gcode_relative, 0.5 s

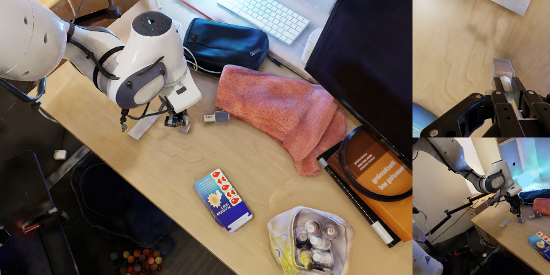R 582 143 65, 8 -6 -100, 66 75 0, 17. Camera 423 -293 923, 20 38 -90, 89 -46 0

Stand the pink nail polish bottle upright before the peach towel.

G91 G1 X-0.3 Y0.1 Z0.3 A0.0 B0.0 C0.0 S0.0
